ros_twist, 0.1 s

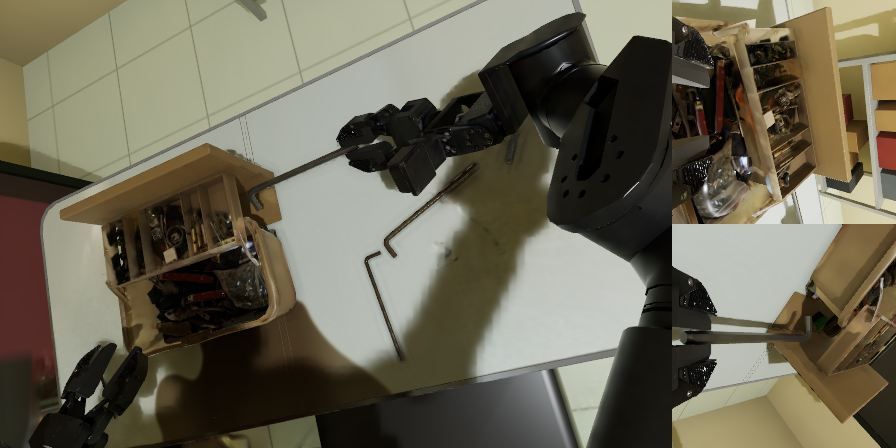R 503 -89 72, 28 87 -40, 76 5 65, 13. L 271 324 195, 78 -24 -57, -29 -96 0, 44. Camera 230 -273 727, 22 34 -92, -23 -89 -38

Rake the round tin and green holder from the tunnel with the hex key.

right_twist: {linear: {x: -0.003, y: 0.117, z: 0.030}, angular: {x: 0.04, y: -0.79, z: 0.16}}
right_gripper: {position: 0.000}
left_twist: {linear: {x: 0.000, y: 0.000, z: 0.000}, angular: {x: 0.00, y: 0.00, z: 0.00}}
left_gripper: {position: 0.046}
